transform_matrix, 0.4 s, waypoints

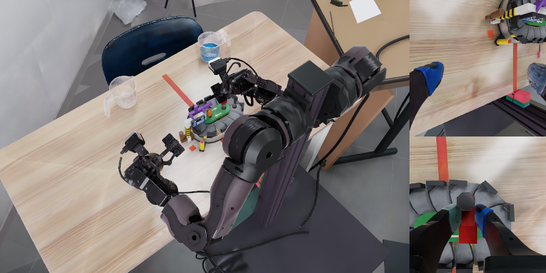R 355 -45 113, 55 -3 -83, -4 -100 1, 14. L 239 242 155, 41 -52 -75, -7 -84 54, 92. Camera -261 462 1105, 43 -31 -85, -59 -81 0
right matrix: 0.832 -0.044 0.554 0.355 -0.032 -0.999 -0.031 -0.045 0.555 0.008 -0.832 0.113; gripper: 0.014
left matrix: 0.908 -0.070 0.412 0.239 0.171 -0.837 -0.519 0.242 0.382 0.542 -0.748 0.155; gripper: 0.092

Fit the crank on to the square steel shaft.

right matrix: 0.843 -0.045 0.536 0.353 -0.032 -0.999 -0.033 -0.045 0.537 0.011 -0.843 0.119; gripper: 0.000
left matrix: 0.908 -0.069 0.414 0.239 0.173 -0.837 -0.520 0.242 0.382 0.543 -0.747 0.155; gripper: 0.093
